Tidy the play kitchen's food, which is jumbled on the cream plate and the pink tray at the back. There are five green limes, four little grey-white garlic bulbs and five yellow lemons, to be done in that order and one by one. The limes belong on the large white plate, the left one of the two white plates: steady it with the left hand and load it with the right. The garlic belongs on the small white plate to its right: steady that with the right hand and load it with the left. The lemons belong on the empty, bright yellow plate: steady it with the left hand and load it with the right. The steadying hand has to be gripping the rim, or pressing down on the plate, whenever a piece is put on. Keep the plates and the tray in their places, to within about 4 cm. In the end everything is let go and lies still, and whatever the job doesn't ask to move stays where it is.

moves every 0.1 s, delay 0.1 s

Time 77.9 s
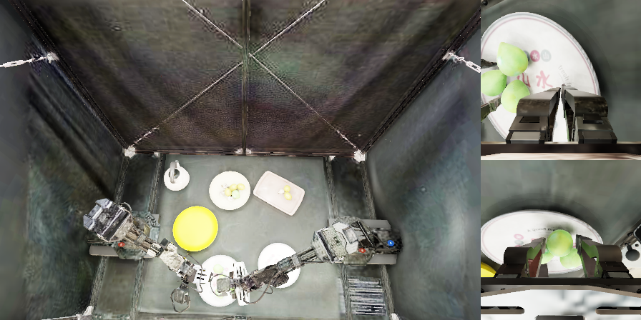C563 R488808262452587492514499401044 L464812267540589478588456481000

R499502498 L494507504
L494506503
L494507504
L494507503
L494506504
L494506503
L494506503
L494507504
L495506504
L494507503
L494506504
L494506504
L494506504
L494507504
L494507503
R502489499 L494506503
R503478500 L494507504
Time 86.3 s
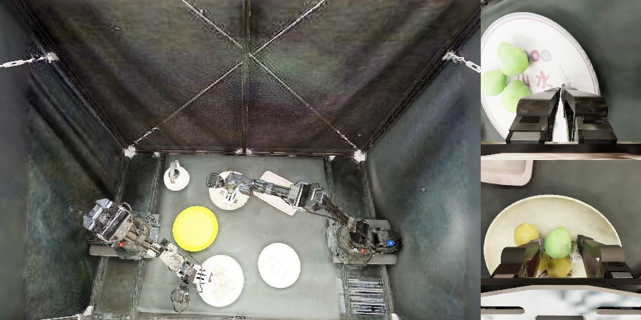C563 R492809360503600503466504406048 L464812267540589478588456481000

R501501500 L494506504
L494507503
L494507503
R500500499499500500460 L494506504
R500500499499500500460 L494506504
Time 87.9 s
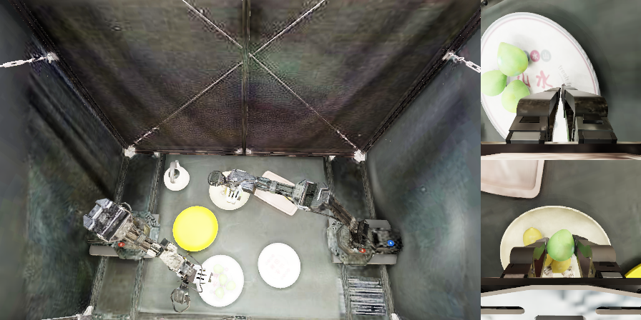C563 R496801359505600502466504406034 L464812267540589478588456481000

R499490500 L494506503
R498490501 L495506503
R498490501 L494507504
R498491500 L494506503
R499494500 L494507504
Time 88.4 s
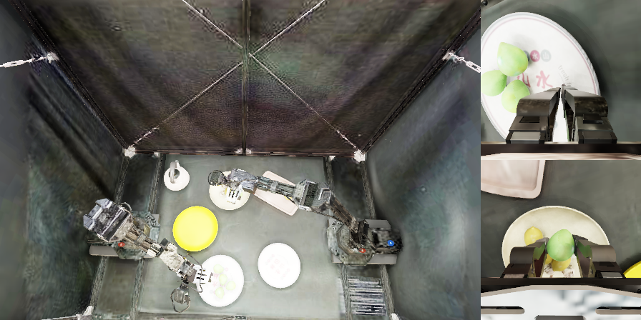C563 R496799359504600503466504406034 L464812267540589478588456481000

R500498500 L494507504
L494507504
L494507504
L494506504
L494506503
R498498487499497502490 L494507503
R497495474499495503490 L494506504
R496494463499493504490 L494506504
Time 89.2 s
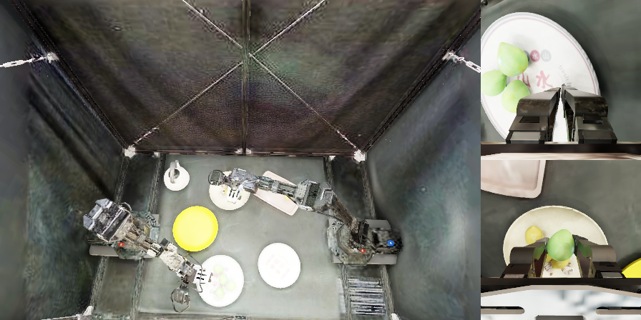C563 R496797357502600503468503405034 L464812267540589478588456481000

R495496455499490505490 L494507504
R495498454499489505490 L494506503
R496498456499489506490 L494507503
R496500458499489506490 L494506503
R496500458499489506490 L494506504
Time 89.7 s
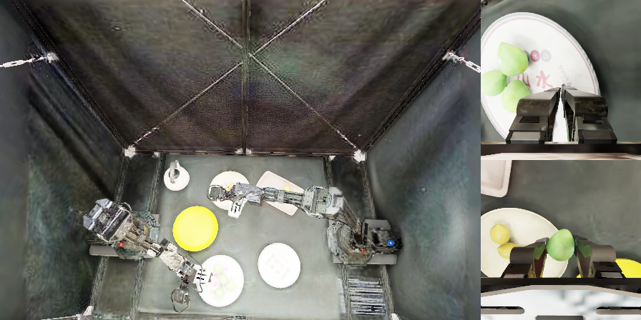C563 R494795339493600501482500402034 L464812267540589478588456481000

R496501457499488506490 L494507504
R497502456499487506490 L495506503
R497502456498487507490 L494506503
R497503457498487507490 L494507503
R497503458499488507490 L494507504
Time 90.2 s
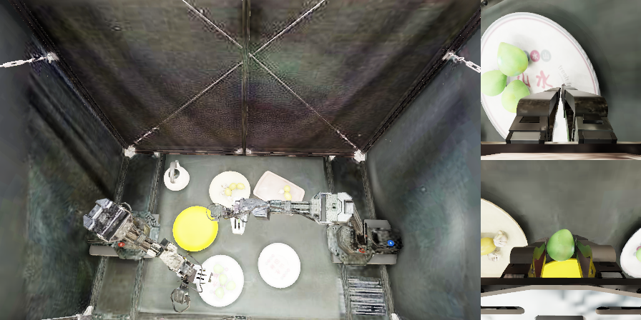C563 R493794322482598497502497400034 L464812267540589478588456481000

R497503457499488507490 L494506504
R497503456499487506490 L495506504
R497504456498487506490 L494507504
R497503456498488506490 L494507503
R498503457498488506490 L494507503
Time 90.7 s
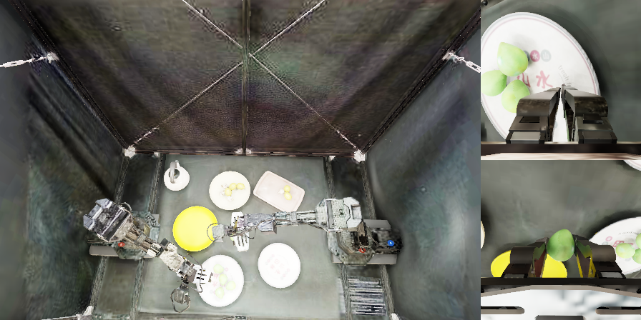C563 R492794306473596492519497402034 L464812267540589478588456481000

R498504456499488506490 L494506503
R498504457499489506490 L494507504
R498507457499490505490 L494506504
R497509457499490504490 L494507504
R497517461499491503490 L494507503
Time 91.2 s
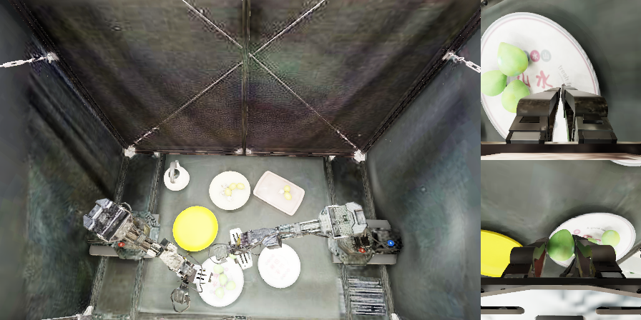C563 R491793287465592485537498407034 L464812267540589478588456481000

R498524468499493502490 L494507504
R499527477499495501490 L494506503
R500528485500497499490 L494506504
R501529490 L494507504
R501529492 L494506504
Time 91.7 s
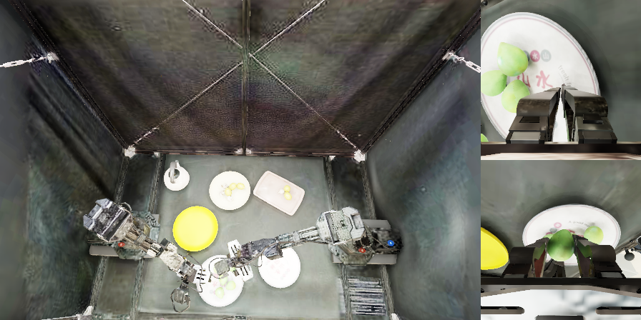C563 R489798279461590481543500410034 L464812267540589478588456481000

R502526493 L494506503
R502522494 L494507504
R503521494500498497490 L494507504
R503522495500498497490 L494507503
R502522495 L494506503
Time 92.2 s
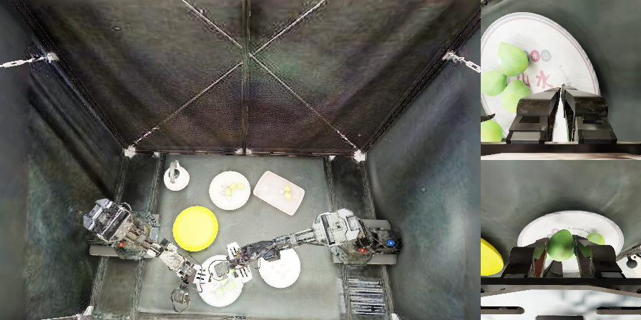C563 R488803278462590481544500410034 L464812267540589478588456481000

R502522495 L494507503
R502519495 L494506504
R503516496500500498514 L494506504
R503513496500500498512 L495506504
R504513495500500498510 L494507504
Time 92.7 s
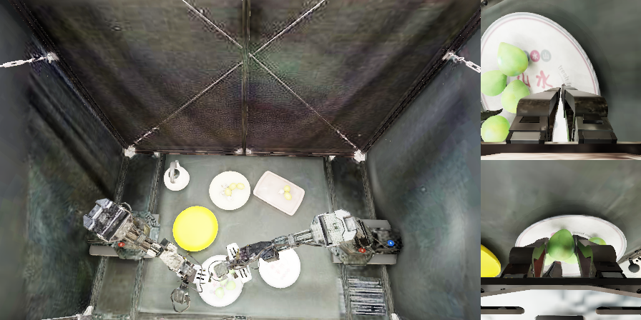C563 R488805278461590481544500410044 L464812267540589478588456481000

R504514495 L494507504
R504513495 L494507504
R503511497 L494506503
R502507498 L494507504
R501503499 L494507504
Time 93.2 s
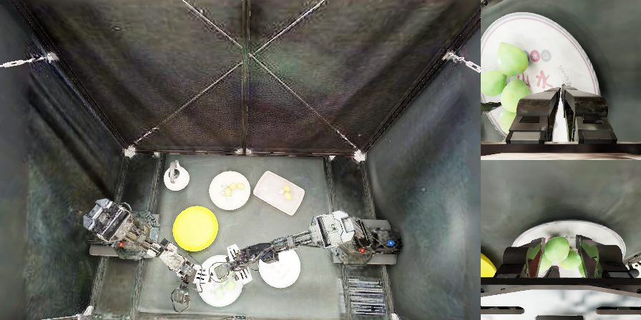C563 R489808277463591481545499411045 L464812267540589478588456481000

L494507504
L494507504
L494506504
L494506504
L495506503
L494507503
L495506503
L494507503
L494506504
L494506503
L494507504
R502489501 L494507504
R504478502 L494507504
R509466502502495501500 L494507504
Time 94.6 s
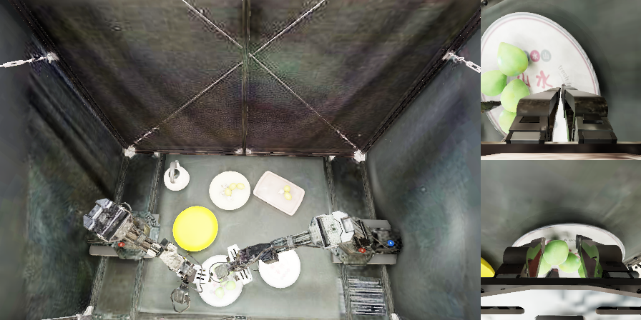C563 R490807277465592481544498410045 L464812267540589478588456481000

R513459504503491503500 L494507504
R522467504506485504500 L497502502
R530478504507482505500 L501496500
R532486504508480505500 L498486501
R532491503508480505500 L497477502
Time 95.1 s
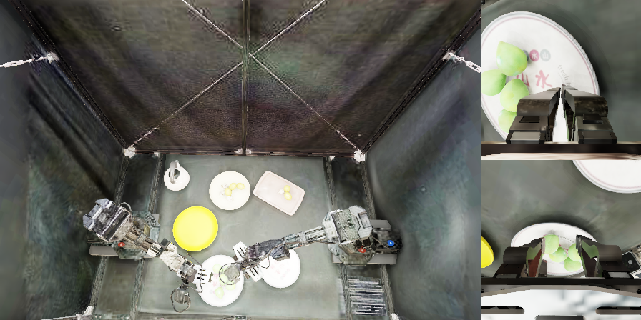C563 R501798278466592481563507423045 L463811268537591480589459481000

R530493503508480505500 L498468506498496499500
R530495503508479505500 L501462509496492498500
R529496503508479505500 L502467521495486498500
R528497502508480505500 L503476531494482499500
R528499502509480504460 L504485537493479499500
